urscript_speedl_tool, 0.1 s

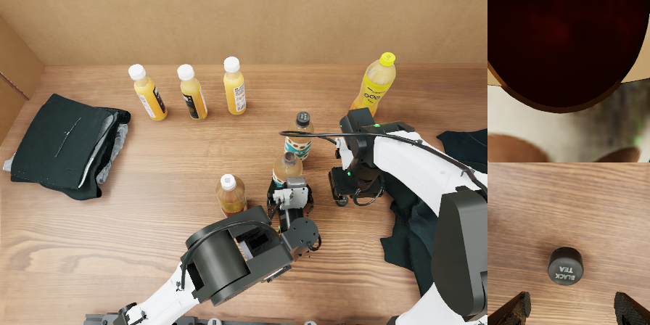R 211 698 256, 1 100 -2, 100 -1 7, 59. L 63 683 302, -5 4 100, 100 1 5, 55. Camera 752, -5 89 45, 100 6 0

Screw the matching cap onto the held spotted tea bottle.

speedl(in_tool([0.016, -0.022, 0.074, 0.00, 0.03, -0.01]), a=5) # right
rq_move(90) # right
speedl(in_tool([0.000, 0.000, 0.000, 0.00, 0.00, 0.00]), a=5) # left
rq_move(134) # left
